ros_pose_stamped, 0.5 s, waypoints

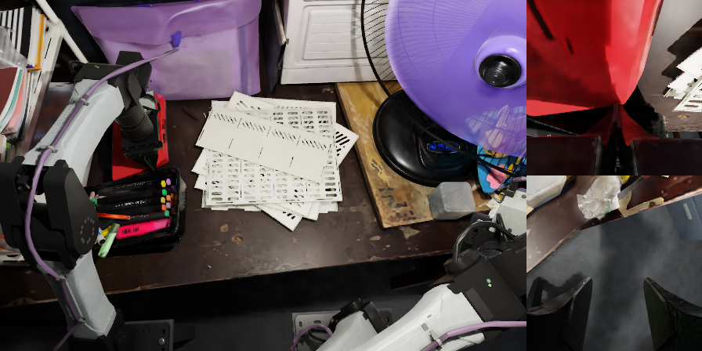R 101 -470 194, 35 -65 -68, -54 -73 42, 54. L 364 166 88, -3 -1 -100, 14 -99 1, 0. Camera 29 -64 821, 37 -2 -93, -5 -100 0
right_pose: {position: {x: 0.1007, y: -0.4703, z: 0.1940}, orientation: {x: 0.892, y: -0.211, z: 0.265, w: 0.299}}
right_gripper: {position: 0.0543}
left_pose: {position: {x: 0.3639, y: 0.1658, z: 0.0881}, orientation: {x: 0.998, y: 0.068, z: -0.013, w: 0.003}}
left_gripper: {position: 0.0000}

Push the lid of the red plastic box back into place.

right_pose: {position: {x: 0.1008, y: -0.4703, z: 0.1939}, orientation: {x: 0.892, y: -0.211, z: 0.266, w: 0.299}}
right_gripper: {position: 0.0546}
left_pose: {position: {x: 0.3790, y: 0.1839, z: 0.0840}, orientation: {x: 0.997, y: 0.079, z: 0.010, w: -0.003}}
